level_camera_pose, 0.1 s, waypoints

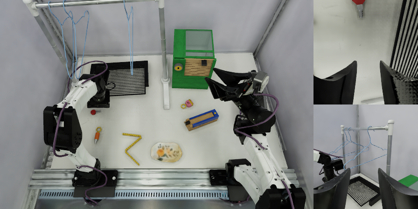R 167 549 425, -64 -56 53, 63 1 77, 45. L -294 880 523, -30 94 18, -7 -21 98, 40. Camera 980, -4 87 50, 100 4 0
R542637356436444553563501577045 L426720381470594518493479598040

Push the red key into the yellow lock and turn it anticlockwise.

R542637356436443552563500578046 L418726381452588496482495598040
